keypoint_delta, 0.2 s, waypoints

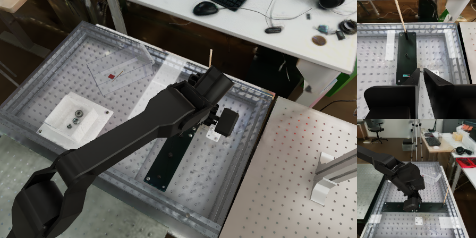R 65 570 317, 26 82 52, 89 1 -46, 4. Camera 685, 0 89 45, 100 0 0

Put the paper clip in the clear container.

R452504553506500498498500502
